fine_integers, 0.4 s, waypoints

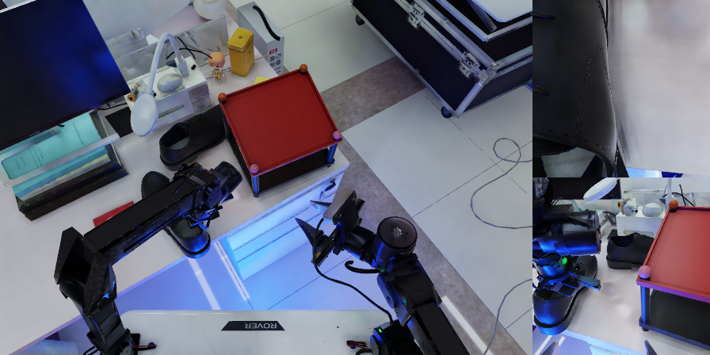R 246 -118 240, 59 77 -22, 78 -62 -10, 48. L 301 139 75, 14 28 -95, 48 -86 -18, 7. Camera -13 -40 908, 46 1 -89, 0 -100 -1
24585,-11841,23972,-18953,-8162,-14466,4761,30075,13911,7505,-28026,-6973,-3005,714

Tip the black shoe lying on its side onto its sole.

24598,-11849,23970,-18935,-8161,-14495,4635,29980,14656,7487,-27614,-6807,-3121,0
